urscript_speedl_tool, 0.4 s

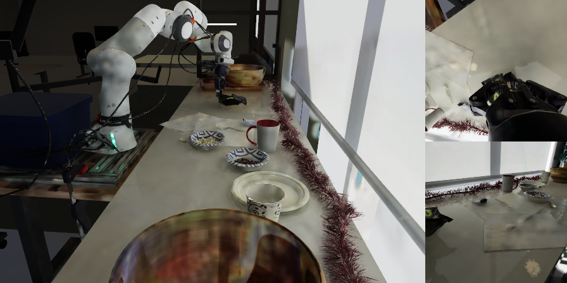R 38 402 1733, -10 96 -26, 36 28 89, 25. Camera 477, 0 37 93, 100 0 0

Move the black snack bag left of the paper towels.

speedl(in_tool([0.000, 0.006, 0.025, 0.00, 0.00, 0.00]), a=5)
rq_move(254)
